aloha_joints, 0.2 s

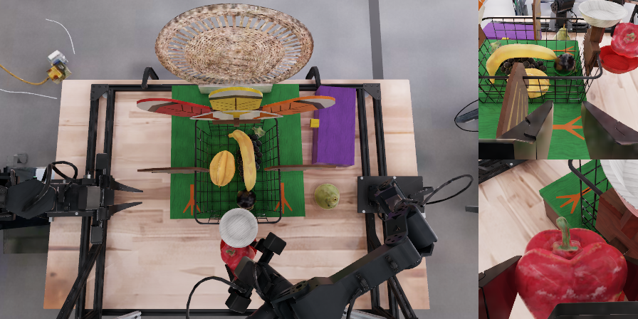R joints 30 115 112 -62 38 57, -141 -3 234, 37 59 -72, 83 -56 -4, 65. L joints -1 36 54 -45 -1 -1, -3 221 307, 0 -88 -48, -100 0 0, 19. Camera -2 -3 920, 13 -1 -99, 0 -100 1
[-0.012, 0.634, 0.935, -0.787, -0.012, -0.013, 0.24, 0.526, 2.010, 1.957, -1.089, 0.670, 0.992, 0.81]

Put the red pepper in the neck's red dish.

[-0.012, 0.634, 0.935, -0.787, -0.012, -0.013, 0.24, 0.519, 1.990, 1.913, -1.050, 0.667, 0.977, 0.30]
